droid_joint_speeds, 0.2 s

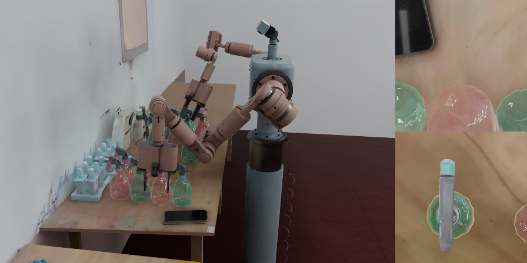R joints 6 70 8 -112 76 78 49, 402 -114 252, 38 33 -86, 70 -72 3, 82. L joints -129 -106 85 -104 27 137 -77, 435 434 124, 4 4 -100, 100 3 5, 82. Camera 87 1769 861, 13 -93 -34, -99 -14 0

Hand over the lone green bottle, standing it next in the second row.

[0.11, 0.03, -0.17, -0.02, 0.05, -0.18, 0.24, 0.00, 0.00, 0.00, 0.00, 0.00, 0.00, 0.00, 0.00, 0.00]
